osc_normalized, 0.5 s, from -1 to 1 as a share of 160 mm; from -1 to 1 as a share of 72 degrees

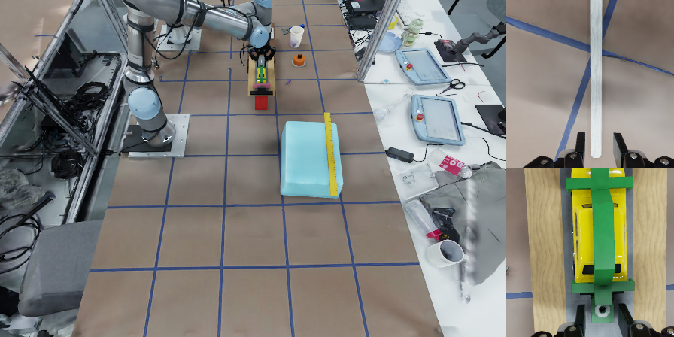R 480 -10 108, -1 -4 -100, -100 2 1, 33. L 280 569 99, 0 0 -100, -94 -33 0, 29. Camera 434 -1117 997, 0 49 -87, 100 -1 -1

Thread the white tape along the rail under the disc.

[0.001, 0.011, 0.241, 0.000, 0.000, 0.000, 0.26, 0.000, 0.000, 0.000, 0.000, 0.000, 0.000, 0.33]
